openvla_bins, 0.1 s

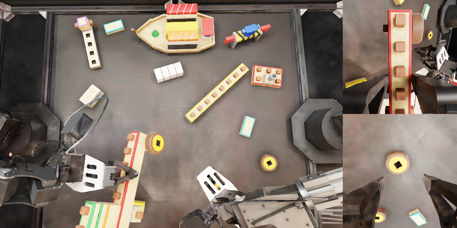R 122 203 590, -3 14 99, -65 -76 9, 58. L -100 131 469, 66 11 74, 75 -10 -66, 31. Camera 697, 0 -13 -99

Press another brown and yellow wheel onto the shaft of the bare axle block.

128 128 130 128 128 128 255 128 128 128 128 128 128 0
